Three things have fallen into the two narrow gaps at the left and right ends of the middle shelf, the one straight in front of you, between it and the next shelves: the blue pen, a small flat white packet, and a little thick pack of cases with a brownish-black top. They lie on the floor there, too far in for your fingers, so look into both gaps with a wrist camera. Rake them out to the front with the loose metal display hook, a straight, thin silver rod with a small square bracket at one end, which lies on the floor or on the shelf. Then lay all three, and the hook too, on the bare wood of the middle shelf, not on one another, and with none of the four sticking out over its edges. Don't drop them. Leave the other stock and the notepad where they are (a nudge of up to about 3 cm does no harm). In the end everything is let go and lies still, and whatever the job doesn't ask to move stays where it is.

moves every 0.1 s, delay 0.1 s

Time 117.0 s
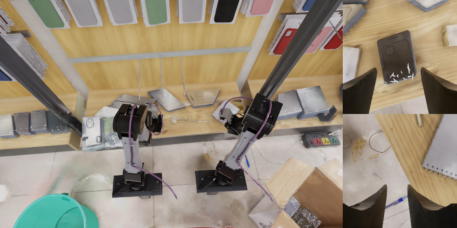C561 R571767369450583524540498592031 L467763381516561578598499480065

R510519470494518504500 L496467484
R509524468493520505500 L498475495505499501500
R511530468494521506500 L499489498
R503529468493518507500 L498498496
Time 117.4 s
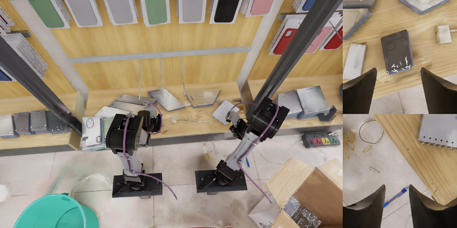C561 R581771366457583535556494583034 L467754378516559579598500480065

R500534466492519509500 L498497497
R502537468493520509500 L498497497
R498535470493518509500 L498497497
R497537468493519510506 L498497497
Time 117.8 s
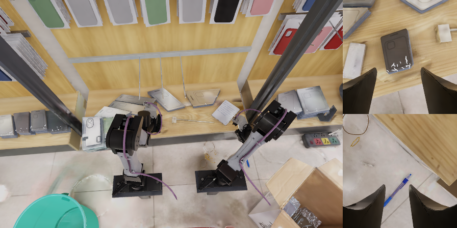C561 R591779361466583544573493568034 L467755378516559579598500480065

R498539470494520510506 L498497497
R495536471494518510500 L498497497
R494538469494520511500 L499497498
R498539471495521509500 L499497500
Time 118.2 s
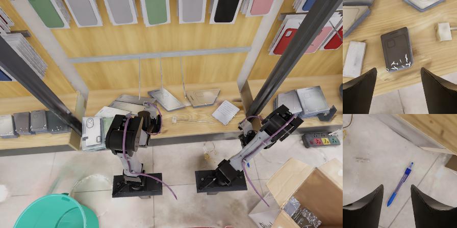C561 R598787358474583550583493555040 L466754377516559579598500481065

R493536471495519510500
R492536471495519511500
R494535474496519509500
R494535475496519509500
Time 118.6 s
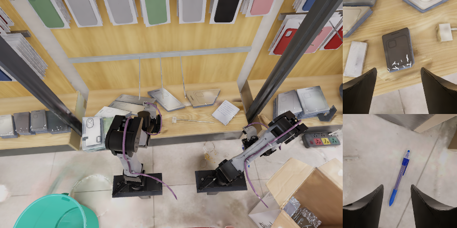C561 R603795353481582554591494540040 L466754377515559579598500481065

R490527480496514509500
R490523482497512508500
R493521483497511506500
R491522482497511507500
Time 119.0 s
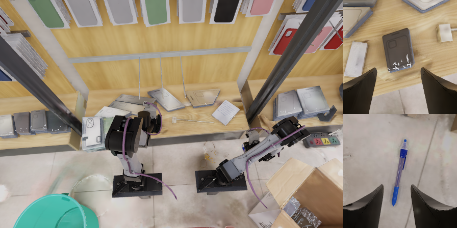C561 R606801350487582556596496528040 L466754377515559579598501481065

R488521483497510507500
R487520485497509507500
R487518485497508507500
R487518486497508506500
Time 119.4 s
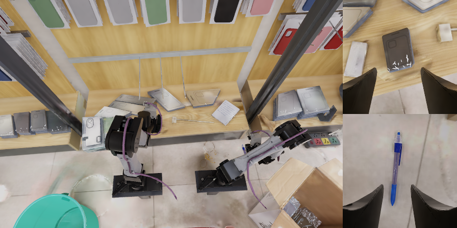C561 R608804348491581557598497520040 L466754377515559579598501481065

R488518486497508506500
R486518486497507507500
R484516486496506507500
R484513488497504506500
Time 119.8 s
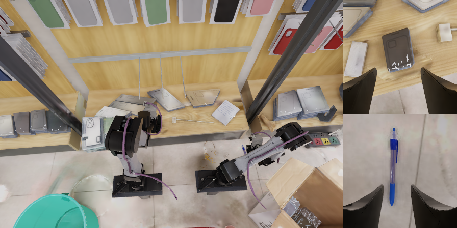C561 R609806347493581558599497515040 L466754377515559579598501481065

R483512490497503505500
R483512490497503506500
R482512489497503506500
R481512489496503506500
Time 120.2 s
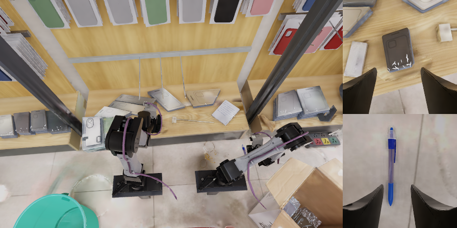C561 R610806347494581558599496515040 L466754377515559579598501481065

R481512489496503506500
R481512489496503506500
R481512489497503506500
R481512489497503506500
R482510490497502506500
R484508491497502505500
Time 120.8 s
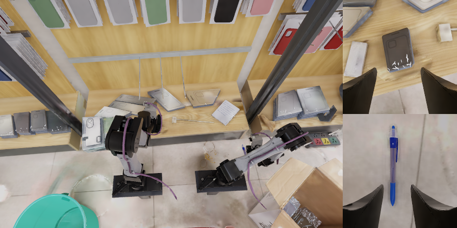C561 R609807346494581558599498514040 L466754377515559579598501481065

R485508491497502505500
R484508491497502505500
R485508492497502505500
R484508492498502505500
R484508492498501505500
R484508492498501505500
R484508492498501505500
R485508492498501505500
R484508492498501505500
R485508492498501505500
R485508492498501505500
R485508492498501505500
R485507492498501505500
R487515494498501505515
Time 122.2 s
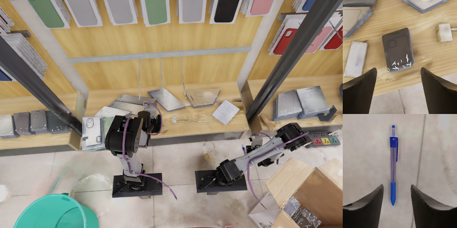C561 R609807346494582557599499513040 L466754377515559579598501481065

R490519497498501504515
R494520499498501503508
R496517500
R498514499
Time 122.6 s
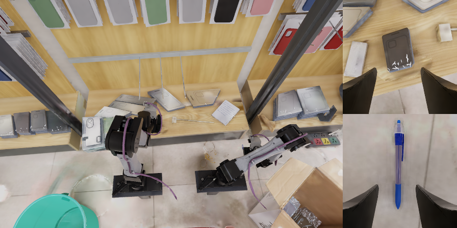C561 R608812345492582556599501512055 L466754377515559579598501481065

R496514498
R494512498
R494511498
R495511498
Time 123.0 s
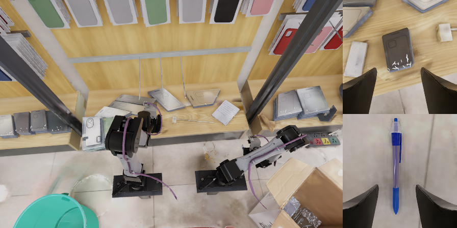C561 R608815345492582556599501512055 L466754377515559579598501481065

R495512498
R494510498
R493507498
R494505498499501501460
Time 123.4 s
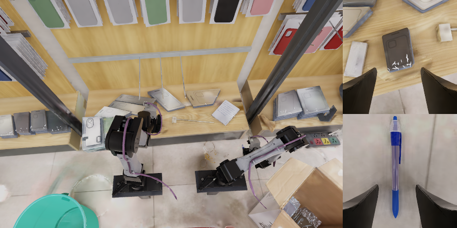C561 R608817345492582556599501512055 L466754377515559579598501481065

R495504498499501501460
R493504497499501502463
R492505497499501502485
R493504497499500502492
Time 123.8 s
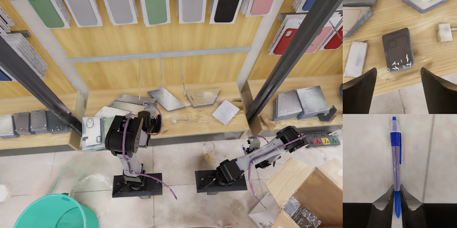C561 R609817346493582557599500512009 L466754377515559579598501481065

R492504497499500502492
R493504497499500502492
R492504497
R492504498
R492504498
R493504497
R493504497
R493504497
R492504498
R492504498
R493504497
R493504497
R493504497
R493504497
R493504498
R493504498
R493504497
R493504497
R493504497
R493504497
R493504498
R493488498
R494472498
R496456498
R505444502501498497492
R501437502503491495492
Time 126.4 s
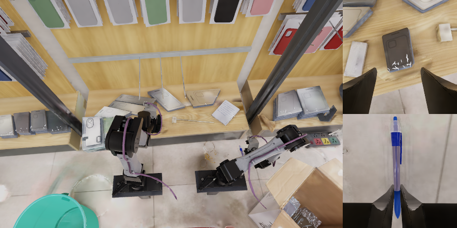C561 R603809343487583554599508512009 L466754377515559579598501481065

R489435497504483495492
R473436498507477496492
R467438503510473495492
R465441514512472495492
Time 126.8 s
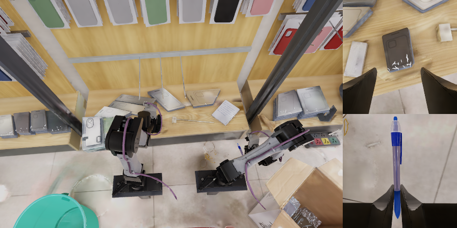C561 R593790339474582551595513528009 L466754377515559579598501481065

R464442522513472496492
R462447533513471498492
R462451539512472500492
R468461541510476500492
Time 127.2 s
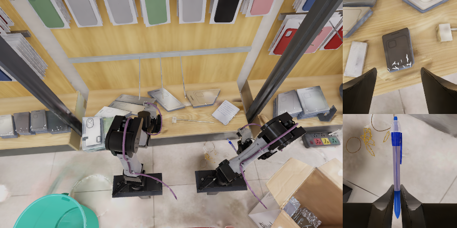C561 R580776344459578547584513552009 L466754377515559579598501481065

R476468542508480499492
R484472544508483498492
R491478534507490498492
R489480534506491499492
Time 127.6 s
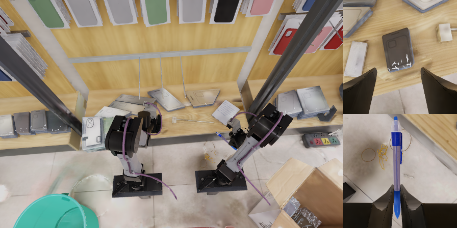C561 R569768354446576537567512573009 L466754377515559579598501481065

R485480537504490499492
R480479544504487499492
R486482535504491499492
R484486532503492500492
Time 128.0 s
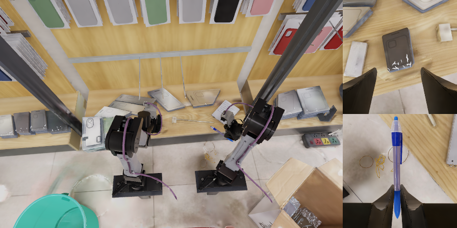C561 R563765365443576530557510582009 L466754377515559579598501481065

R479489532502490500492
R474491538501487499492
R480493529501491499492
R480495527501491498492
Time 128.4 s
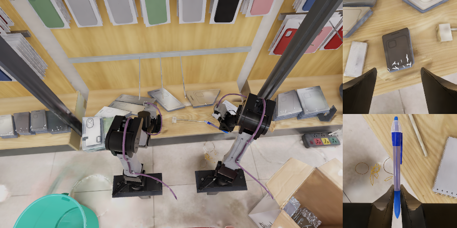C561 R556763373440576524547510588009 L466754377515559579598501481065

R477497528501490498492
R472498533502487497492
R479497525502491497492
R479499524502491497492
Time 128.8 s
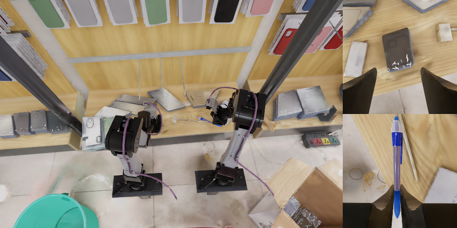C561 R548763381438577516535508593009 L466754377515559579598501481065

R476501526502490496492
R469503530502487495492
R476500522502490496492
R477503522503491496492
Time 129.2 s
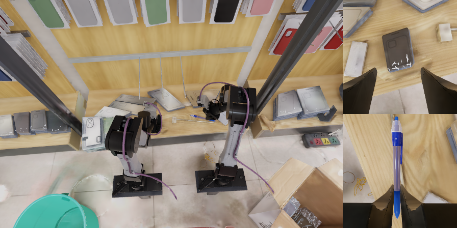C561 R539765388439579509523506597009 L466754377515559579598501481065

R476505524503490496492
R472508526503489496492
R477514528503492497492
R486520531503495498492
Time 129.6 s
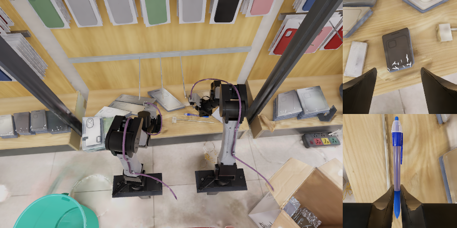C561 R529769395441581503511504599009 L466754377515559579598501481065

R495521524
R497518515
R497507509
R497499510503499500492
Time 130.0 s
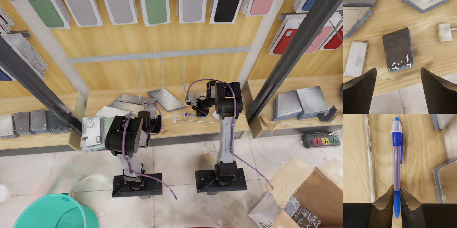C561 R528777399442581501510505599009 L466754377515559579598501481065

R497496509503499500520
R497496508503499500520
R497496507502499500516
R497496507
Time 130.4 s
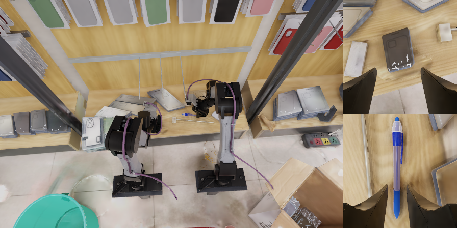C561 R528777399442581502510505599027 L466754377515559579598501481065

R497496507
R497496506
R502484506
R508472504
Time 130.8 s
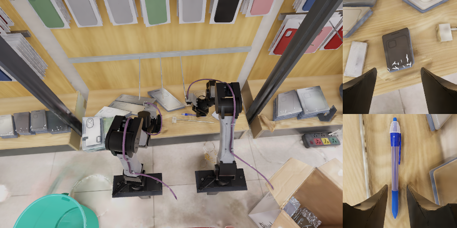C561 R528777400442581501510505599027 L466754377515559579598501481065

R514458498504502500500
R518444497507503499500
R523434483508507499508
R524435469507509499508
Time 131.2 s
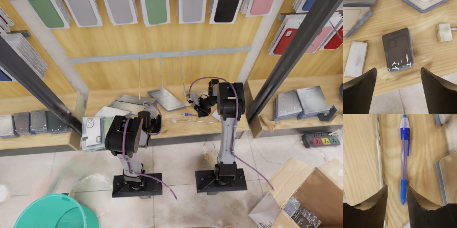C561 R532766396442582503513506599031 L466754377515559579598501481065

R518452466504508499509
R513468472503507499505
R508480478501506500500
R506485480500505500500
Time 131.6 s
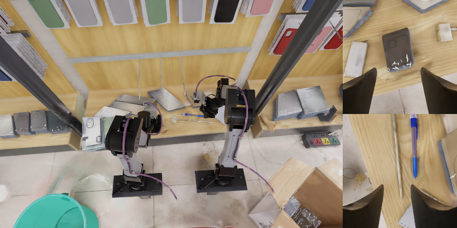C561 R537755386443581508520504598040 L466754377515559579598501481065

R506485485501504499500
R505484489502504499500
R505485490502504499500
R505486489502504500500
